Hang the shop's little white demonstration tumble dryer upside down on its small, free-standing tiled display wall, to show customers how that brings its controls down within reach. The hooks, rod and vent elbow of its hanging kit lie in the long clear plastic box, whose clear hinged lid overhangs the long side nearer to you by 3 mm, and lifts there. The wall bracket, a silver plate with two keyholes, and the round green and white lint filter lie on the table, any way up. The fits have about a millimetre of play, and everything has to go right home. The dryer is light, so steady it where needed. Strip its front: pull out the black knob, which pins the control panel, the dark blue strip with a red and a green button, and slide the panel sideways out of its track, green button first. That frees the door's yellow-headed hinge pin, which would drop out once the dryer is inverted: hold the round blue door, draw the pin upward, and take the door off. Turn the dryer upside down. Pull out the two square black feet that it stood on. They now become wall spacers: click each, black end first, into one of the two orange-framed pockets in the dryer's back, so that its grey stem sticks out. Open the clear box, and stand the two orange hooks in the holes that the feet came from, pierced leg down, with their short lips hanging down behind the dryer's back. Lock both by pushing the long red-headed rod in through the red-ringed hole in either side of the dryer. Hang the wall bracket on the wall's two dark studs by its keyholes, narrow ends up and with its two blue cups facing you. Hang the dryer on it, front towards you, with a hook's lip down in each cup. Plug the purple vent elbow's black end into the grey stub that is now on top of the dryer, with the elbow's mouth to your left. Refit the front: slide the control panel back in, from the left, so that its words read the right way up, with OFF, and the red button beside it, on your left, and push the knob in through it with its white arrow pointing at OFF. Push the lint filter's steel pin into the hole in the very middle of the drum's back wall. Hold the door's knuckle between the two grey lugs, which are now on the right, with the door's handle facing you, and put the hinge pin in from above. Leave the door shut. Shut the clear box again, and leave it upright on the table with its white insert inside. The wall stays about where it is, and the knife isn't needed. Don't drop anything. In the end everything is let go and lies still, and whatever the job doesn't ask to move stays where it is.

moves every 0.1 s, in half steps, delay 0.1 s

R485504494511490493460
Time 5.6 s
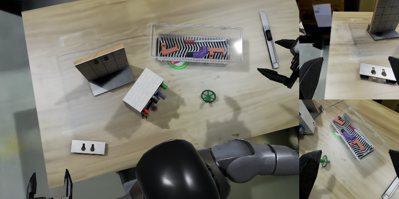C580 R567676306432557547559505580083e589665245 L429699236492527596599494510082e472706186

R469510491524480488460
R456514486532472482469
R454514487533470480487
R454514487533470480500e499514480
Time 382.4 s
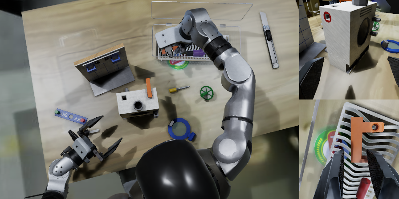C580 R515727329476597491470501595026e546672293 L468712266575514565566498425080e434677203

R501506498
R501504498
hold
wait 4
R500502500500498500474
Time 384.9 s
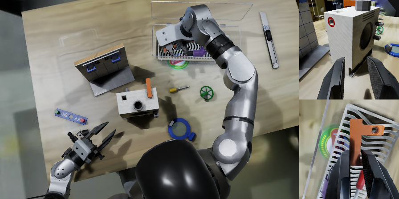C580 R516721329477597491469502595012e548669293 L468710266571510569570500428026e434677202

R495458502 L503486503507494498500
R496464500 L501488503507496498500
R492464499502500505490 L501488503507496498500
R488462498504498508490 L501488503507496498500
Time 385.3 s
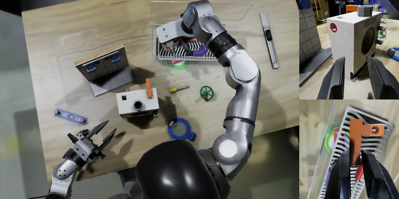C580 R516716329477597491469501595012e548666293 L468708267569507572572502431026e434677202

R484458496504496512490 L503488503508494496500
R482458496501494513490e510470497 L505486504510494497500
R482466496502496511490e505472498 L503488503507496498500
R480474490501494513490 L505486504507496498500
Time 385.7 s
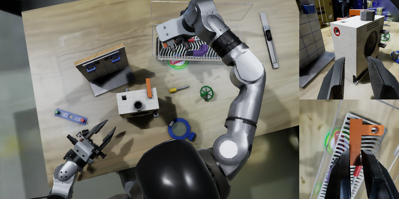C580 R514710328473596493467498595012e550663292 L468707268566504575575504434026e434678201

R476482485502492518490 L503486503508496496500
R469474486506488524490 L503484503510494497500
R469474486506488524490 L503484503510494497500
R469472486506488524490 L505484504510494497500
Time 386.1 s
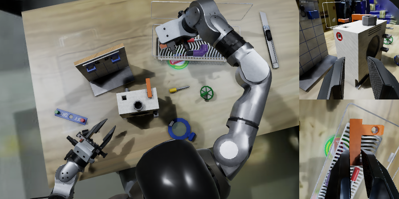C580 R511707327465594494464493593012e553661292 L468705268563501577577505437026e434678201

R469472486506490524490 L505484504510494497500
R467470486507488526490 L505484504510494497500
R469472486506490524490 L506484502508496496500
R469470486506488524490 L506484502508496495500
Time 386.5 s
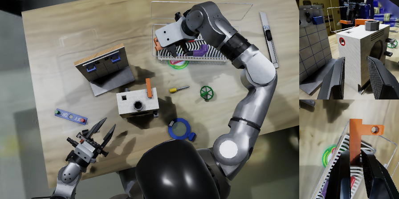C580 R507705324455589495459485590012e556661291 L468703269560497580580507440026e435678200

R467468486508490524490 L506484502508494495500
R467466486509488527490 L505484504510494497500
R470468484508490524490 L506484502510494497500
R470468484508488524490 L505484504510494497500
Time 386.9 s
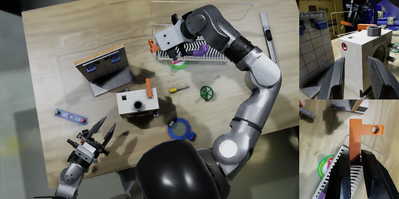C580 R503701322445584495456476587012e558661290 L468701270557493582582508444026e435679200

R470466484508490524490 L506484502508494496500
R468464484509488527490 L505482504510494497500
R471466485508490524490 L506484502508496496500
R473466486509490522490 L506484502508494496500
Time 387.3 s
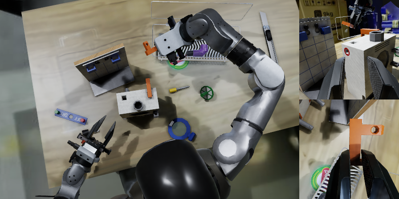C580 R499698320436577496455467583012e560661289 L468699270553489584585510448026e435680200

R471466485510490525490 L506484502508494495500
R470464482510490525490 L506484502510494495500
R474466484508490524490 L506484502510496497500
R474464484511490523490 L504484501510496497500
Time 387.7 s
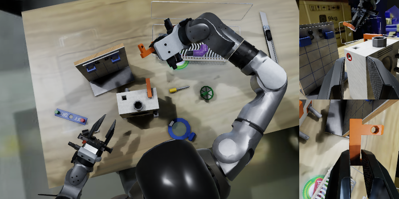C580 R495695317428570496454458579012e562662288 L468698271549485586587510452026e436681199

R474464484510490525490 L506484502510494497500
R473462481512490526490 L506484502510494495500
R474466484510490525490 L506484502508494496500
R475466482510490525490 L504484501508494496500
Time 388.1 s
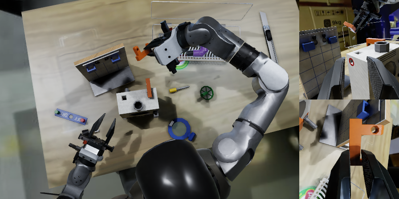C580 R492692315421561495456449573012e563663287 L468696272545480587589511456026e436682199

R475466482510490525490 L506484502508494496500
R472464477512490526490 L505484504508494496500
R477466483511492523490 L506486502508496496500
R479468482511492521490 L504486501508496496500
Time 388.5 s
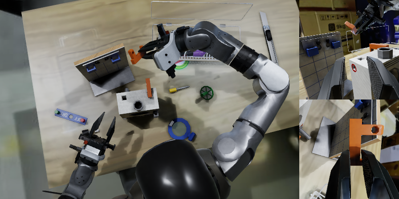C580 R488689312414551494459440568012e564664287 L468693272541476588591512460026e436683199

R478468483512492524490 L506486502508494496500
R476466478514490525490 L506484502510494497500
R479470482511492521490 L506486502508494496500
R478470479511492521490 L506486502508494496500
